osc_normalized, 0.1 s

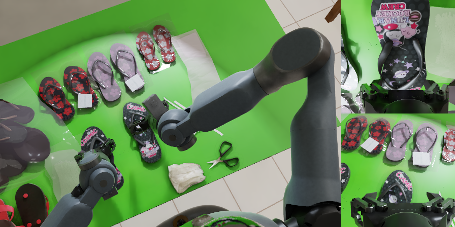R 495 -32 96, 52 15 -84, 25 -97 -2, 103. L 477 156 68, 55 0 -84, 0 100 0, 86. Camera 120 50 1199, 29 -14 -95, -44 -90 0

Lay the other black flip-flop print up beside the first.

[-0.026, -0.053, -0.002, -0.011, 0.005, 0.170, -0.99, 0.048, -0.079, -0.008, -0.004, 0.001, -0.004, 0.13]
